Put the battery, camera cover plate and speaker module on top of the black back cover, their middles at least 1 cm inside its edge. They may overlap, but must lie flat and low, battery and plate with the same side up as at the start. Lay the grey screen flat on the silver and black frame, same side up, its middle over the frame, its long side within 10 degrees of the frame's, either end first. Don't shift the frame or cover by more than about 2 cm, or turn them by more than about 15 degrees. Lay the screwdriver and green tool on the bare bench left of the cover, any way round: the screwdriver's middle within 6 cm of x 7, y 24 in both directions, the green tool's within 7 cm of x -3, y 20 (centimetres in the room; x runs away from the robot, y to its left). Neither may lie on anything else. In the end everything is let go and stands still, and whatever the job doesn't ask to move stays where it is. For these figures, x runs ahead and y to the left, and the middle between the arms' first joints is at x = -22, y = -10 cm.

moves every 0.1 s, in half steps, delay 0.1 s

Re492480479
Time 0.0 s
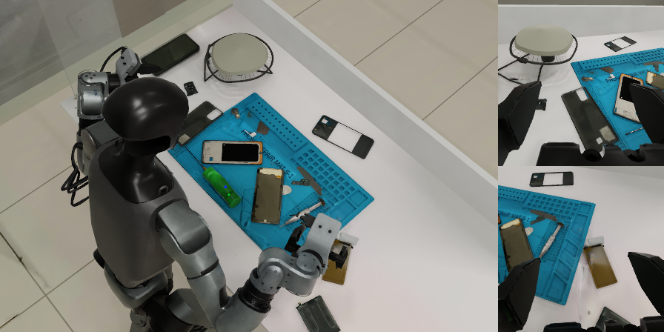C558 R540778383535560572587507452082e494772337 L451780488592527530532493406082e410790438

Re484460460
R498494504e478442450
R499488510506498499500e480438456
R501486512508498499500e479434462
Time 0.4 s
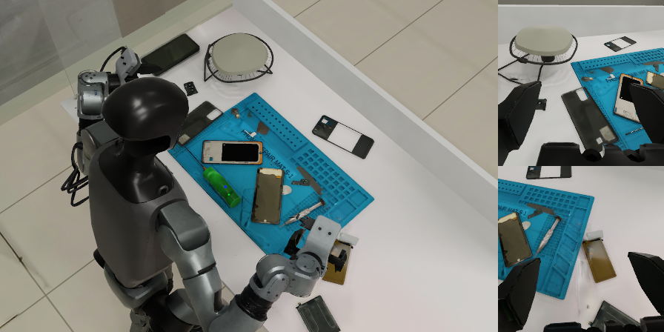C558 R540780382534564569587507451082e491764330 L451780488592527530532493406082e410790438

R503484510508498497500e483430468
R505486507504500496500e484420472
R508488505504502496500e488430481
R510490505504504496500
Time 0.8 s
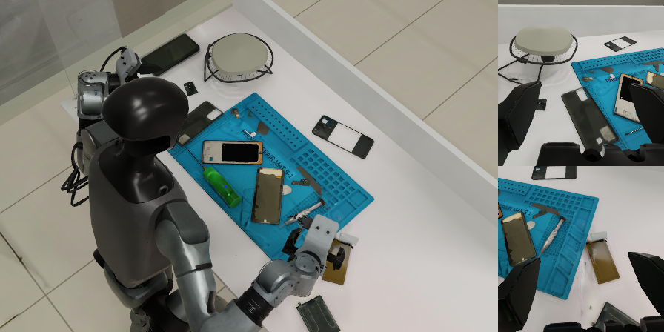C558 R539779383532562572589507454082e489755326 L451780488592527530532493406082e410790438

R508494501504504498500
R504502496
R501504494
R500504496
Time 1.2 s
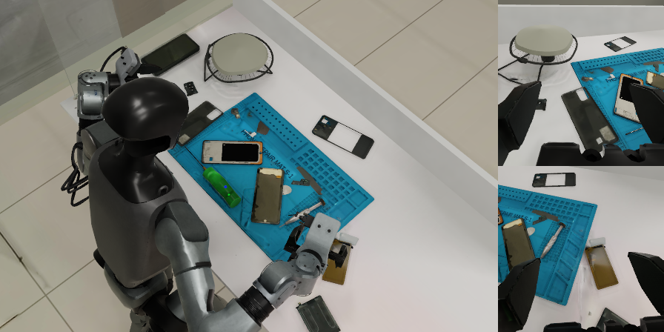C558 R540778383534560573588507453082e488751325 L451780488592527530532493406082e410790438

hold
hold
hold
hold
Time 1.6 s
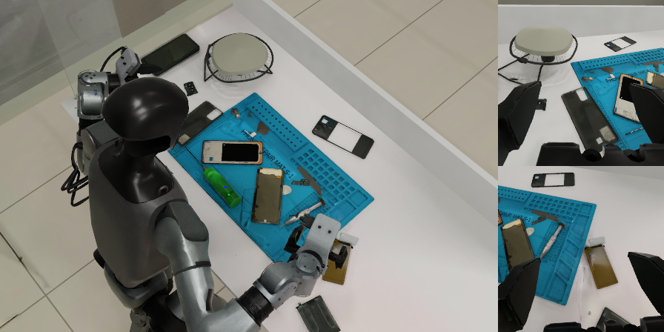C558 R540778383534560573588507453082e488750325 L451780488592527530532493406082e410790438

hold
R502508496500512500500 L490502503497498510500
R505514492502524498500 L479502506494496520500
R503526488502540496500 L456508516489494537500
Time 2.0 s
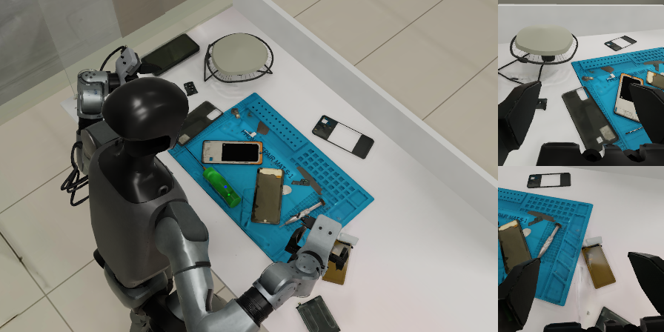C558 R541779382540559570584507446082e486752325 L449780488590532530533494406082e406787440

R505534486503552492500 L440514525484492549500e425430533
R505542484503560492500 L426526539479490556500e422410537
R504544482503564492500 L428534544477492556500
R502548478501566492500 L444530541477488554500
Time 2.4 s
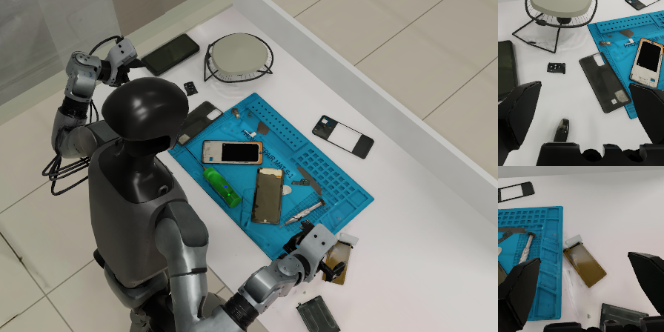C558 R544785378566554551559505419082e481762326 L438784494572564528538497408082e396775446

R502546478499566492500 L457526534479484554500
R500548474495566491500 L470520523484480545500
R501550468493568493500 L476518518487480535500
R494554459492568497500 L485510511492486519500e501464514
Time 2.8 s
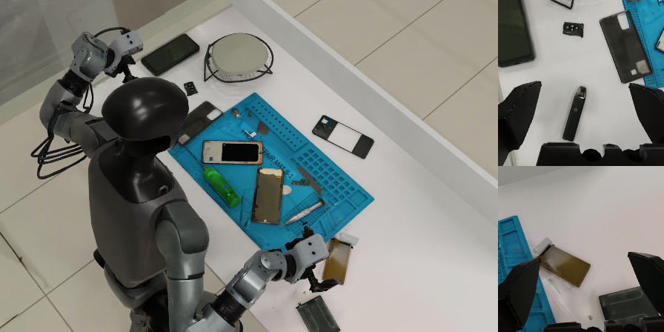C558 R545794372584551518519503402082e476774332 L432788498549584524545499411082e394764453

R488554451492568499500 L489502507497492510500e495474506
R487550447492568501500
R488544451494568501500 L499490506
R490536457496568500500 L499490506
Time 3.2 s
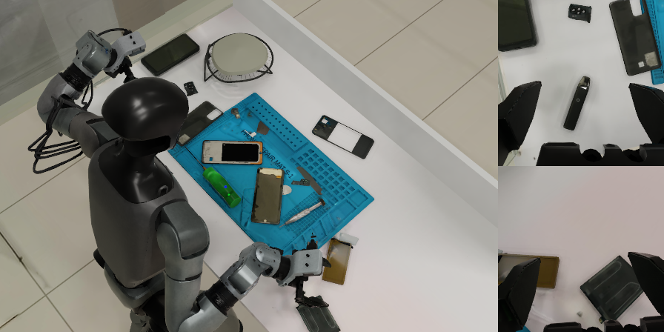C558 R544803363582553479475501403082e473784343 L431789498544587523548499412082e394761454

R490532461496568500500 L497490506
R489528465494568497500 L498494504
R491526467494568497500 L500496502
R493522469492568495500
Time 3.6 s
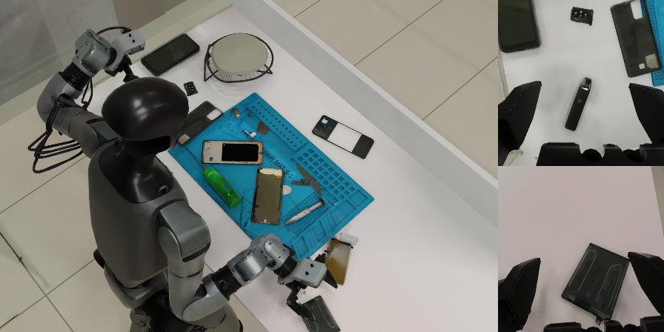C558 R543809356565553446436500423082e474790356 L431788499544586525549500413082e394760454

R493518469492566495500
R494512477492554495500e521506576
R495508484494542495500e518502568
R497500490494524497500
